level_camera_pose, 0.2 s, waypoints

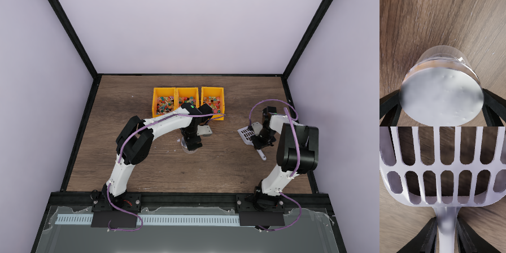R 341 939 432, -1 100 0, 92 1 38, 21. L 3 892 440, -2 100 2, 35 3 -94, 85. Camera 953, 0 86 50, 100 0 0
R585735358499600500592501538021 L501723360498600502535503406085

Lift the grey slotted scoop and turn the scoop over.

R585735358500600499592501539000 L500724359496600500535502406088
